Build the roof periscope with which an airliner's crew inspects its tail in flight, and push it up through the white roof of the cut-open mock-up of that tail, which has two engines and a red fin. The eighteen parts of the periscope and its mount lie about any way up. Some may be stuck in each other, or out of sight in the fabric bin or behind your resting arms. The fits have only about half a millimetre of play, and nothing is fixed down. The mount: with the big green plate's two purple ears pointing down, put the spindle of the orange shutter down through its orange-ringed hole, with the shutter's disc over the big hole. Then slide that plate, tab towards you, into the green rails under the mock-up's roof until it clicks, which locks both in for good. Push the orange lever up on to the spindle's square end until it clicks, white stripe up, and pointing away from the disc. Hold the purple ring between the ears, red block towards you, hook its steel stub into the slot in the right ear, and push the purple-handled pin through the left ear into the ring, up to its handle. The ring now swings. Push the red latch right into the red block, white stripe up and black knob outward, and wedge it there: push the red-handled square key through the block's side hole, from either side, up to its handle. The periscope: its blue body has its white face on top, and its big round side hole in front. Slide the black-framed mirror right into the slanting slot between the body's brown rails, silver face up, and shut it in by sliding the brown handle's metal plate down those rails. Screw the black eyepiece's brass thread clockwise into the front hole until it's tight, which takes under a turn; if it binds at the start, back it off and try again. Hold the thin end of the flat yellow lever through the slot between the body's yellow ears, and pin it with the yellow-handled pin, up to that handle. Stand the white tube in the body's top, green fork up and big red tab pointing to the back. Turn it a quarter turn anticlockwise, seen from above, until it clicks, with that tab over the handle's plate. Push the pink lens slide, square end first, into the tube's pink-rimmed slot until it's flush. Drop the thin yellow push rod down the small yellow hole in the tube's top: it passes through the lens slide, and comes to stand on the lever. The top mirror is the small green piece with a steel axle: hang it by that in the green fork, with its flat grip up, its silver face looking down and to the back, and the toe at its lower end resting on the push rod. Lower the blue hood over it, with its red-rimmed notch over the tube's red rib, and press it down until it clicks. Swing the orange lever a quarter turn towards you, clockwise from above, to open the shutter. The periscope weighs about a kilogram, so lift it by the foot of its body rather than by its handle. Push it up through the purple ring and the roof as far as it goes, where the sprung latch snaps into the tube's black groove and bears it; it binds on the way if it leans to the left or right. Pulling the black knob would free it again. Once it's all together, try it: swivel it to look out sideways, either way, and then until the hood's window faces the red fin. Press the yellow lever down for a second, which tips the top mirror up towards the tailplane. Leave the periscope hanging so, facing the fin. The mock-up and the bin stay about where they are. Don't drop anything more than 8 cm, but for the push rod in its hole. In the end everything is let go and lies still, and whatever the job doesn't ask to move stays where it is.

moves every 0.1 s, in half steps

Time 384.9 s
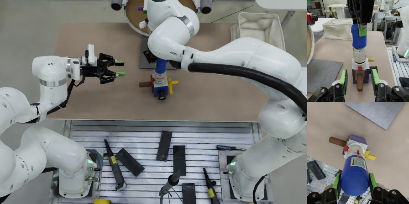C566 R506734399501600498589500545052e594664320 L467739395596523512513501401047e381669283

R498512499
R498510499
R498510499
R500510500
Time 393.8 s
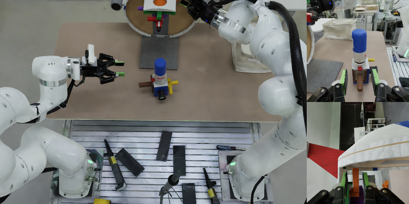C566 R531716473423500564499600499030e601666330 L467739395596523512513501401047e381669283

R487500511
R486502510
R489500509
R491500509
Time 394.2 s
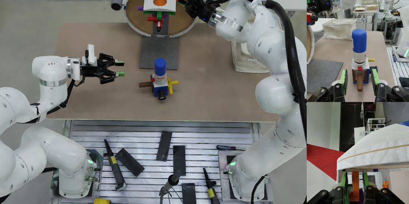C566 R528716475423500564499600499030e600667332 L467739395596523512513501401047e381669283

R495500507
R499500502
hold
hold
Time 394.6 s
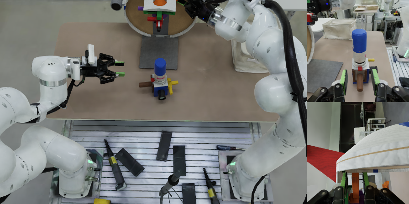C566 R528716476423500564499600499030e599667333 L467739395596523512513501401047e381669283

R501500498500500500470
R501500498500500500470
R501500498500500500473
R500500500500500500483
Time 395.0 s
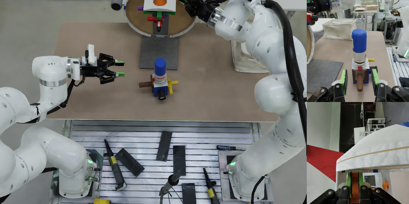C566 R528716476423500564499600499013e599667333 L467739395596523512513501401047e381669283

R498500499500500500487
R498500499500500500487
R500500500500500500487
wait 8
R508500486
R516500474500498500490
R519500462
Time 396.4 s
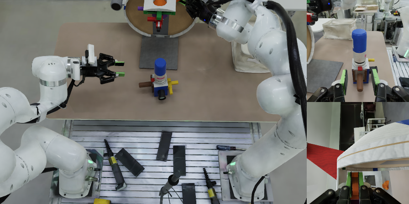C566 R529716473423500564499600499013e601666330 L467739395596523512513501401047e381669283

R519500460500496500490
R512500459
R509500460501496498490
R505502459
